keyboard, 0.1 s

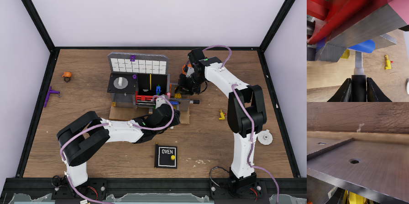R 122 888 583, -43 90 9, 89 44 -9, 19. L 104 889 472, 57 54 62, 72 -69 -6, 17. Camera 979, 1 86 51, 100 -1 0

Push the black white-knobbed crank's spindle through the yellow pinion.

R> x2 L> l1 x17
